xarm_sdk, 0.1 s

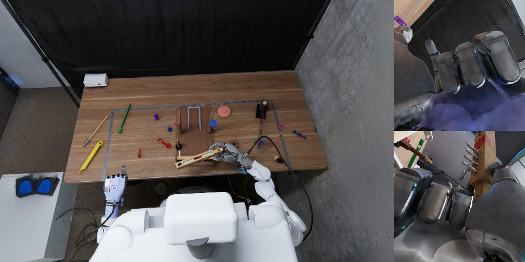R 370 -81 185, -28 96 2, -96 -28 1, 26, tips -60 -149 236, -58 -184 236, -27 -148 136, -6 -149 133, 15 -156 127. L 309 351 163, 79 12 -60, 59 12 80, 23, tips -53 155 228, -52 186 228, -23 156 128, -4 159 124, 14 165 116. Camera -113 17 1304, 48 -2 -87, -4 -100 0
right.set_servo_cartesian([370.2, -81.5, 185.1, 22.2, 89.0, 128.6])
right.set_gripper_position(237)
right.move_thumb(-60.0, -148.5, 235.6)
right.move_index(-58.1, -183.6, 236.1)
right.move_middle(-27.1, -148.3, 136.5)
right.move_ring(-5.8, -149.4, 133.4)
right.move_little(15.1, -155.8, 127.4)
left.set_servo_cartesian([308.7, 350.8, 163.4, 126.7, 1.2, 99.6])
left.set_gripper_position(211)
left.move_thumb(-52.8, 155.5, 227.9)
left.move_index(-51.8, 186.2, 227.9)
left.move_middle(-22.9, 156.4, 128.2)
left.move_ring(-4.5, 158.7, 123.6)
left.move_little(13.6, 165.1, 116.2)

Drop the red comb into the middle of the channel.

right.set_servo_cartesian([370.2, -81.5, 185.1, 21.4, 89.0, 127.7])
right.set_gripper_position(0)
right.move_thumb(-60.1, -148.1, 235.8)
right.move_index(-58.0, -183.5, 236.1)
left.set_servo_cartesian([305.4, 343.4, 157.8, 124.2, -6.9, 95.7])
left.set_gripper_position(239)
left.move_thumb(-52.4, 156.3, 227.6)
left.move_index(-51.8, 186.1, 227.9)
